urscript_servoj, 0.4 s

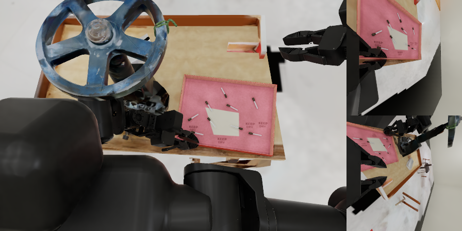R joints 4 -67 -23 -90 -31 20 83, 440 -449 211, 39 72 -57, 88 -47 0, 28. L joints -40 18 -74 -123 25 63 -21, 223 -201 18, -8 -72 -69, -99 13 -1, 4. Camera -1 -201 854, 35 7 -93, 2 -100 -7
servoj([0.0697, -1.1709, -0.3948, -1.5684, -0.5436, 0.3562, 1.4413]) # right
rq_move(179) # right
servoj([-0.6944, 0.3169, -1.2906, -2.1456, 0.4326, 1.1070, -0.3736]) # left
rq_move(245) # left

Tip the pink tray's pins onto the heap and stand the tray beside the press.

rq_move(177) # right
servoj([-0.7264, 0.3295, -1.3260, -2.1675, 0.4207, 1.0912, -0.4029]) # left
rq_move(255) # left
